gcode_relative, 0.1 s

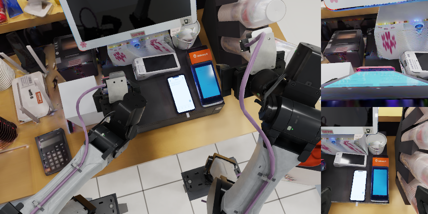R 203 -280 460, 82 2 -57, 2 -100 0, 89. L 322 14 268, 92 0 -39, -3 -100 -7, 82. Camera -26 -26 963, 33 -10 -94, -28 -96 0

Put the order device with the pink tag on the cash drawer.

T1 G91 G1 X0.0 Y0.0 Z0.0 A0.0 B0.0 C0.0 S89.6
T2 G91 G1 X-3.4 Y0.2 Z-6.3 A0.1 B-1.9 C-0.1 S41.6
